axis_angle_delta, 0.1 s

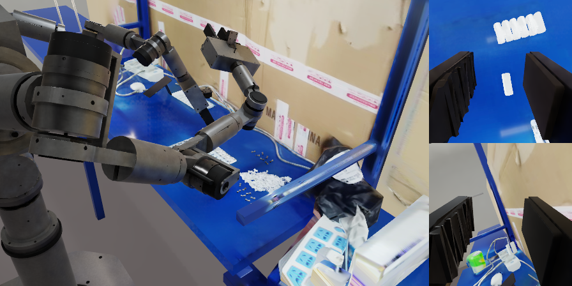R 563 49 316, 23 93 30, 93 -12 -36, 38. L 524 38 48, 42 -12 -90, -28 -96 0, 37. Camera -76 -838 647, 49 68 -55, 81 -58 0

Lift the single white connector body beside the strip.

right position: 0.0 0.0 0.0; gripper: 3.8
left position: -0.2 -0.1 -0.2; rotation: 0.09 0.06 -0.99 14.0; gripper: 3.8
